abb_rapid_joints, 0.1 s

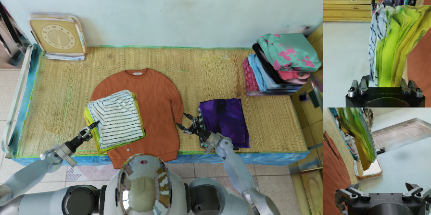R joints -82 35 25 101 -36 46 18, 411 -184 229, 58 81 8, 21 -24 95, 103. L joints 141 -4 -58 -107 41 -15 -53, 379 246 238, 68 -74 1, 0 -1 -100, 53. Camera 0 -9 1318, 40 -7 -91, -3 -100 6
T_ROB_R: MoveAbsJ [-82.5,34.9,24.9,101.2,-36.1,46.4,18.4], vmax, fine, tool0;
T_ROB_R: g_MoveTo 103.4;
T_ROB_L: MoveAbsJ [140.6,-4.3,-58.2,-107.5,40.6,-14.8,-53.3], vmax, fine, tool0;
T_ROB_L: g_MoveTo 52.7;

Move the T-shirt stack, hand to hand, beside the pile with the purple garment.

T_ROB_R: MoveAbsJ [-79.8,30.5,21.7,100.4,-39.8,46.1,23.1], vmax, fine, tool0;
T_ROB_L: MoveAbsJ [140.3,3.3,-57.9,-106.2,38.1,-14.3,-55.3], vmax, fine, tool0;
T_ROB_L: g_MoveTo 13.2;
